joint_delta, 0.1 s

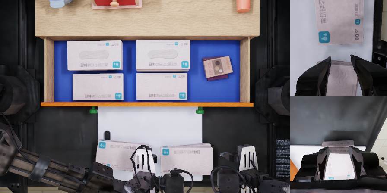R joints 56 -8 44 -26 44 72, -210 -246 70, 0 35 -94, -100 -2 -1, 34. L joints -27 29 -10 12 54 -35, -216 -18 71, 1 -34 -94, -100 -1 -1, 34. Camera 1 -3 755, -1 1 -100, 0 -100 -1

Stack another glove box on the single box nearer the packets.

R487537505485461514499 L507529486498477507499
